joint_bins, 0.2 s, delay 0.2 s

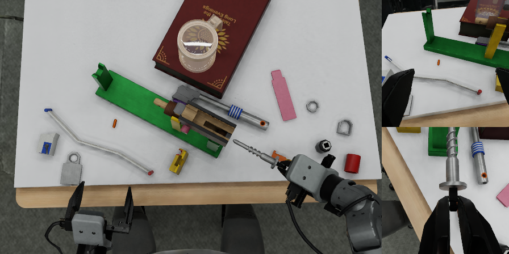R joints 23 -51 -4 -21 13 14 49, 193 -194 115, 43 58 -69, 85 -51 11, 8. L joints 57 21 -11 -45 -5 -1 1, 162 144 156, 93 -15 -32, -16 -99 -1, 82. Camera 125 -11 952, 18 -1 -98, -4 -100 0

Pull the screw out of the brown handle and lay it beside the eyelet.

128 128 128 130 128 127 128 0 128 128 128 128 128 128 128 255
